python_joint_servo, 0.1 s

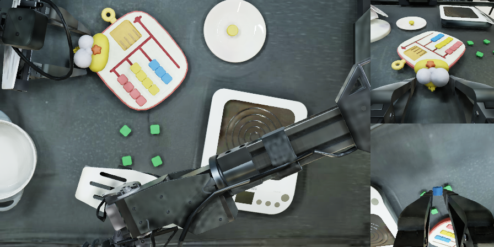R joints 25 32 -13 -1 71 -47, -203 -26 54, 1 0 -100, 30 95 0, 13. L joints 5 19 58 16 -49 -7, -9 59 17, -14 -87 -47, -99 13 5, 51. Camera -114 -1 884, 0 -11 -99, 0 -99 11
right.servo_j([0.430, 0.564, -0.234, -0.018, 1.231, -0.814])
right.gripper.move(0.013)
left.servo_j([0.093, 0.337, 1.007, 0.276, -0.861, -0.118])
left.gripper.move(0.051)

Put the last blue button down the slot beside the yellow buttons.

right.servo_j([0.365, 0.471, -0.099, -0.024, 1.168, -1.058])
right.gripper.move(0.000)
left.gripper.move(0.014)
